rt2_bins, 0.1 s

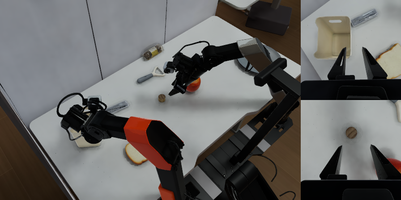R 350 34 77, 44 29 -85, 53 -85 -2, 59. L 362 391 151, 58 -36 -73, -57 -82 -5, 35. Camera -172 601 978, 47 -40 -79, -65 -76 0

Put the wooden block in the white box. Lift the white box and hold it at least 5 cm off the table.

0 127 130 127 126 130 129 97 129 129 127 127 129 127 162
